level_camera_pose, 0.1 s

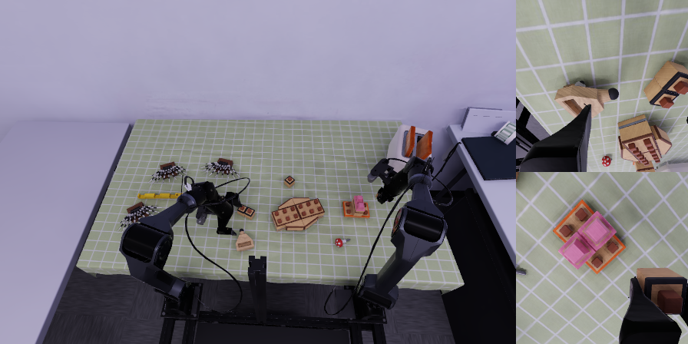R 439 919 528, -9 98 16, 72 -5 69, 31. L -105 936 445, 38 92 3, 16 -10 98, 99. Camera 1016, -2 82 57, 100 2 0
R610730382491598516572495569031 L474734361538592503516490598099

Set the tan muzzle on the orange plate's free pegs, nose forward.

R603727388492598516572495569000 L473735353547587513496488599099
